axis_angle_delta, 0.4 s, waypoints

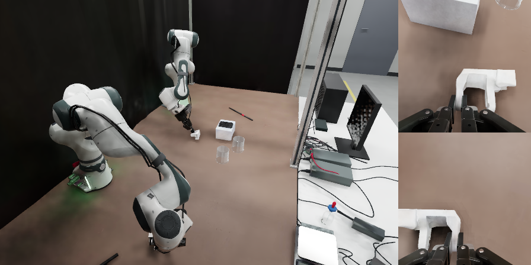R 536 -731 33, -26 32 -91, 91 41 -11, 10. L 290 103 38, 60 7 -80, 25 -96 10, 11. Camera 838 -1166 854, -31 80 -52, 93 37 0

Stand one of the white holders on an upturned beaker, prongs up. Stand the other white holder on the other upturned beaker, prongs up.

right position: -3.4 8.0 5.9; rotation: -0.41 -0.09 -0.91 30.2; gripper: 0.0
left position: 6.0 -2.1 6.7; rotation: -0.23 0.90 0.37 18.9; gripper: 0.0
